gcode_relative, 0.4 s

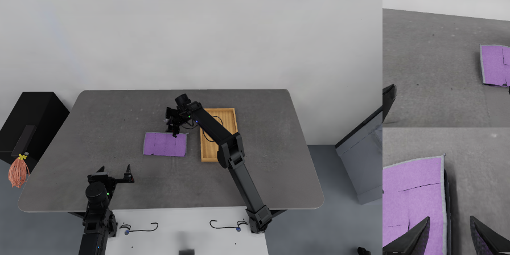R 455 78 89, 7 65 -76, 99 -12 -1, 39. L 234 295 113, 95 -5 -31, -1 -99 10, 114. Camera -128 -29 981, 54 -1 -84, -2 -100 0

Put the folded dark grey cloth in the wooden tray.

T1 G91 G1 X-1.4 Y0.6 Z-8.7 A0.1 B-0.1 C0.8 S39.7
